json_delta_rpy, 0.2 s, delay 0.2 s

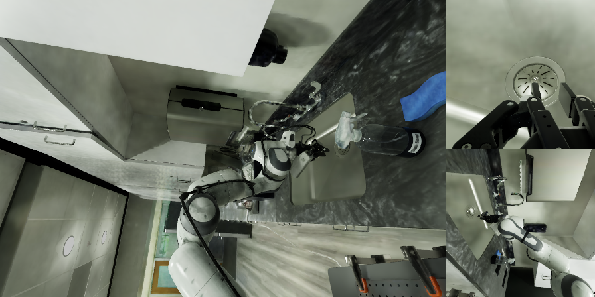R 645 131 -35, 12 4 -99, -19 98 2, 29. Camera 130 -600 555, 54 83 -14, 2 -18 -98

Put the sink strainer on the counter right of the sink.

{"arm": {"position": {"x": 7.4, "y": 2.4, "z": -15.5}, "rotation": {"roll": -0.2, "pitch": -0.1, "yaw": 0.0}, "grip": 0.32}}
